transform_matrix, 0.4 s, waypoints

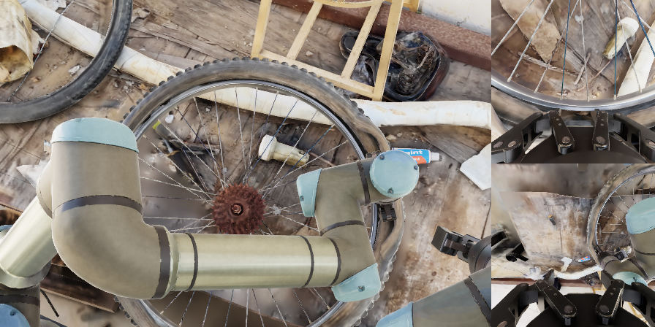R 374 -373 447, 50 -4 -86, 1 100 -3, 87. L 573 -226 130, 37 0 -93, 78 54 31, 58. Camera 3 -158 1218, 43 18 -89, 38 -92 0
right matrix: -0.864 0.014 0.504 0.374 -0.004 0.999 -0.036 -0.373 -0.504 -0.033 -0.863 0.447; gripper: 0.087
left matrix: -0.505 0.780 0.369 0.573 0.839 0.544 0.000 -0.226 -0.201 0.309 -0.930 0.130; gripper: 0.058

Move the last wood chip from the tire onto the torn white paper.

left matrix: -0.504 0.780 0.372 0.568 0.839 0.544 -0.002 -0.231 -0.204 0.311 -0.928 0.132; gripper: 0.012
